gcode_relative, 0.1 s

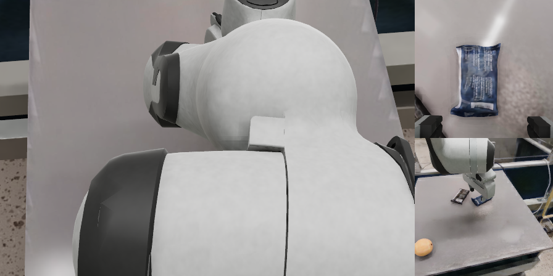R 591 8 67, 0 0 -100, -81 -59 0, 78. Camera 156 31 908, 41 4 -91, 9 -100 0

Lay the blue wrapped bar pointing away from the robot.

G4 P0
